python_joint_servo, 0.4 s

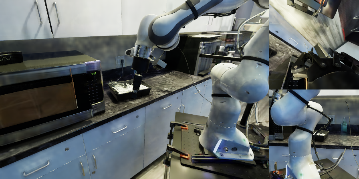R joints 13 -29 -11 -155 16 134 -25, 399 69 225, 13 31 -94, -29 92 27, 67. Camera 230 618 511, 26 -87 -41, -96 -29 0
arm.servo_j([0.225, -0.507, -0.199, -2.708, 0.283, 2.338, -0.428])
arm.gripper.move(0.067)

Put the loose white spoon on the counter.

arm.servo_j([0.123, -0.275, -0.296, -2.527, 0.230, 2.369, -0.424])
arm.gripper.move(0.019)
